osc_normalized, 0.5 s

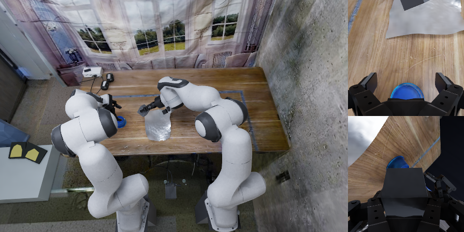R 543 184 158, -7 85 -53, -66 36 66, 49. L 541 341 122, 11 -58 -81, -99 -13 -5, 85. Camera -165 26 1256, 51 -2 -86, -5 -100 0

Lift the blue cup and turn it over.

[-0.007, -0.017, -0.093, -0.298, -0.298, 0.167, 0.78, 0.007, 0.064, -0.112, 0.336, 0.053, -0.066, -1.00]
